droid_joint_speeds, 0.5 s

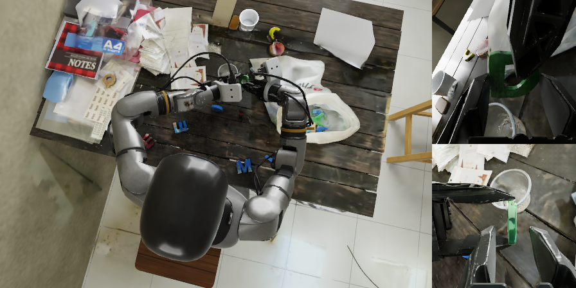R joints -56 -25 9 21 23 68 47, 380 -48 100, 34 70 -63, 64 -66 -39, 30. L joints -74 45 -87 3 -45 8 8, 383 -25 91, 65 -66 -38, -72 -38 -58, 41. Camera 60 -26 800, 15 4 -99, 26 -97 0

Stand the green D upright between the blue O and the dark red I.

[-0.01, 0.03, 0.01, 0.04, -0.01, -0.03, -0.01, 0.64, 0.00, 0.00, 0.00, 0.00, 0.00, 0.00, 0.00, 1.00]
